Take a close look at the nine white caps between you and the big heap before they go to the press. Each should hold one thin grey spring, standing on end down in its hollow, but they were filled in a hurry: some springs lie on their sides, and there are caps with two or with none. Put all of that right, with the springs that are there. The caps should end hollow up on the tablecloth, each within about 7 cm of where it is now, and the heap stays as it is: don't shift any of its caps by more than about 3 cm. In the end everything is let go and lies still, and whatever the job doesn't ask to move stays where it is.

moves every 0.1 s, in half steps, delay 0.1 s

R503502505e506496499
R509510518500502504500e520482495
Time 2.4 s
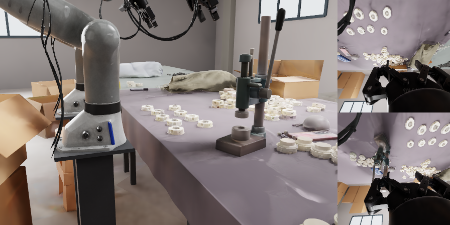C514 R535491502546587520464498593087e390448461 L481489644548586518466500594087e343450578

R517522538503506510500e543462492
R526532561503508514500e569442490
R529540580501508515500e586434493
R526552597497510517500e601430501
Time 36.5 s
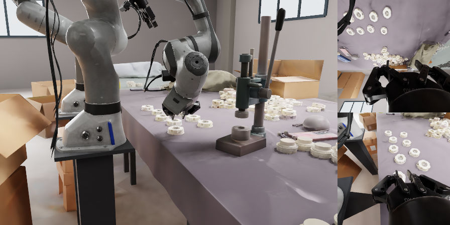C514 R509572523488568572598497519036e460425483 L481489644548586518466500594087e343450578

R525428541462494490500
R522442534460492491500
R518456527462494492500
R520458526462494490500
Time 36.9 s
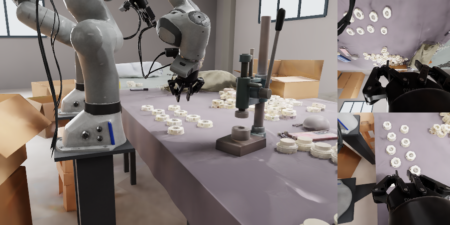C514 R513560530490584553597496525036e434424492 L481489644548586518466500594087e343450578

R515462521462492490500
R514466520460492491500
R516468519462494490500
R518466518462494490500
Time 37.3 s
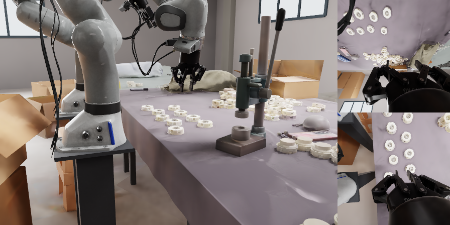C514 R517551536495597524594497533036e421427497 L481489644548586518466500594087e343450578

R515466517462494490500
R516464519460494491500
R512480510478498496500
R504494500493500499500
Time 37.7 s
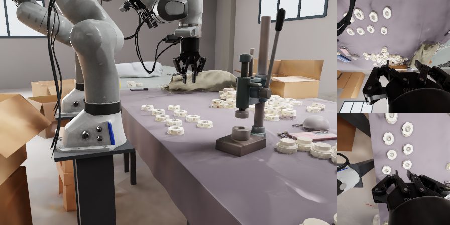C514 R520545540500600502593500538036e418429501 L481489644548586518466500594087e343450578

R502504490
R499504498
hold
hold
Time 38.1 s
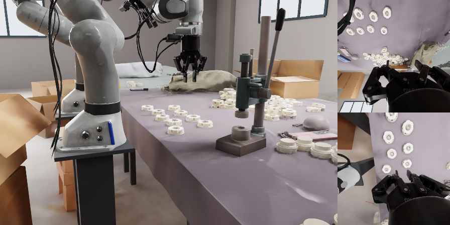C514 R520545539499600500593500538036e418429502 L481489644548586518466500594087e343450578

hold
hold
hold
hold
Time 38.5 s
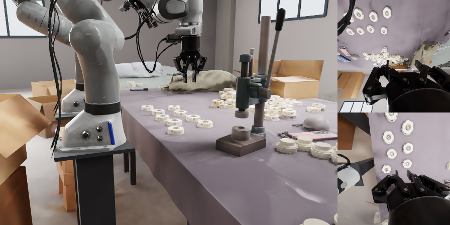C514 R520545539500600500593500538036e418429502 L481489644548586518466500594087e343450578

hold
hold
hold
hold
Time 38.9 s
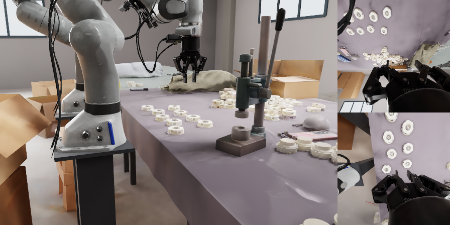C514 R520545539500600500593500538036e418429502 L481489644548586518466500594087e343450578

hold
hold
hold
hold
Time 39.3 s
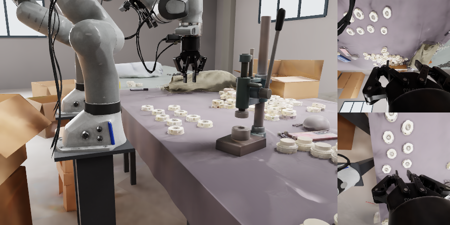C514 R520545539500600500593500538036e418429502 L481489644548586518466500594087e343450578

hold
hold
hold
hold
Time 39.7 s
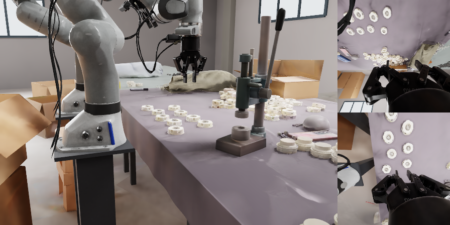C514 R520545539500600500593500538036e418429502 L481489644548586518466500594087e343450578

done
